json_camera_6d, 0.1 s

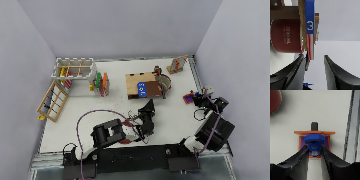R 412 47 1008, -28 -61 74, 95 -27 14, 19. L 97 78 935, -10 -87 48, -5 -48 -88, 32. Camera 995, -1 -49 -87
{"right": {"position": [0.412, 0.047, 1.008], "rotation": [-0.118, -0.748, -0.654, 0.952, -0.273, 0.141], "gripper": 0.019}, "left": {"position": [0.097, 0.078, 0.935], "rotation": [-0.994, 0.108, -0.004, -0.049, -0.478, -0.877], "gripper": 0.032}}

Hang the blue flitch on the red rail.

{"right": {"position": [0.412, 0.047, 1.008], "rotation": [-0.117, -0.748, -0.654, 0.952, -0.272, 0.141], "gripper": 0.000}, "left": {"position": [0.097, 0.069, 0.948], "rotation": [-0.994, 0.101, -0.040, -0.014, -0.487, -0.873], "gripper": 0.033}}
